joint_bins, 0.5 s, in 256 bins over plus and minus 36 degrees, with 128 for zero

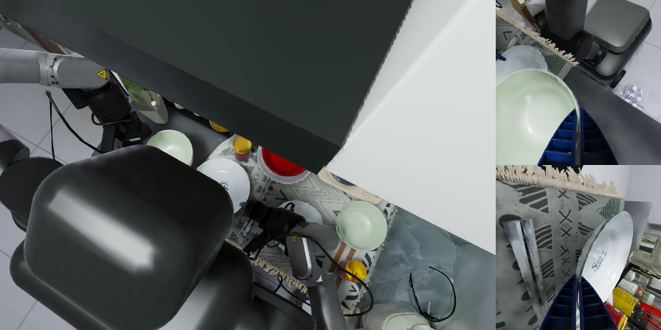R joints 2 -41 26 -122 114 -60 -64, 217 -44 41, 4 71 -70, -5 71 71, 3. L joints -76 103 -99 -118 -51 -59 46, 175 266 149, -32 -45 -83, -59 78 -20, 4. Camera 89 -132 963, 26 15 -96, 50 -87 0

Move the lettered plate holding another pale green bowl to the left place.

128 129 129 132 125 131 122 54 128 128 128 128 128 128 128 0
